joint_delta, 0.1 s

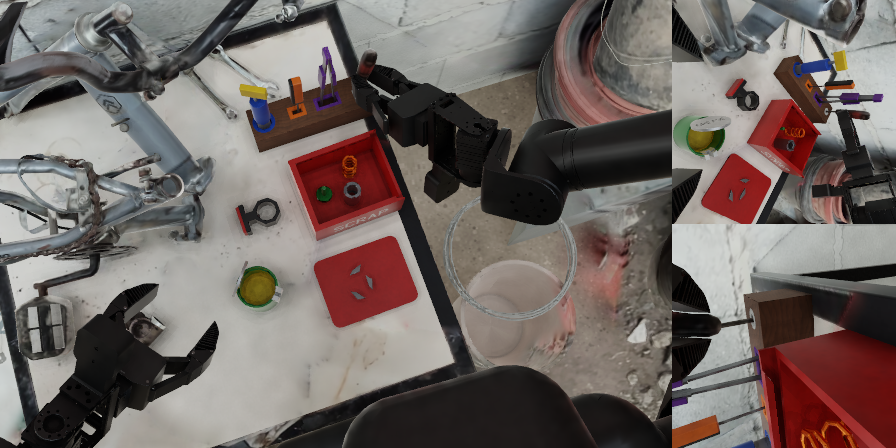R joints 93 -133 -49 -103 79 29 29, 572 -138 105, 83 33 -45, -27 94 20, 21. L joints 110 73 83 -147 63 16 -7, 315 198 191, 49 -62 -61, -78 -62 0, 84. Camera 160 53 1041, 22 -8 -97, -33 -94 0

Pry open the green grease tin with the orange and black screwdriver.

R509495500510501505497482 L500500500500500500500499
